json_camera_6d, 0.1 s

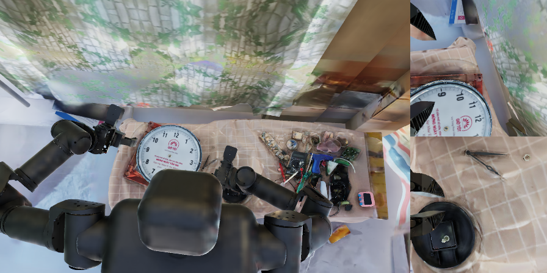R 70 211 1392, -1 32 95, 95 29 -8, 24. L -329 -5 1312, 16 -5 99, 91 39 -13, 94. Camera 1420, 1 -32 -95
{"right": {"position": [0.070, 0.211, 1.392], "rotation": [0.302, -0.900, 0.313, 0.953, 0.290, -0.084], "gripper": 0.024}, "left": {"position": [-0.329, -0.005, 1.312], "rotation": [0.379, -0.918, -0.114, 0.911, 0.392, -0.129], "gripper": 0.094}}

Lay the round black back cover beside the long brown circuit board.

{"right": {"position": [0.071, 0.212, 1.398], "rotation": [0.300, -0.901, 0.314, 0.954, 0.287, -0.086], "gripper": 0.024}, "left": {"position": [-0.329, -0.005, 1.312], "rotation": [0.379, -0.919, -0.113, 0.911, 0.391, -0.130], "gripper": 0.094}}
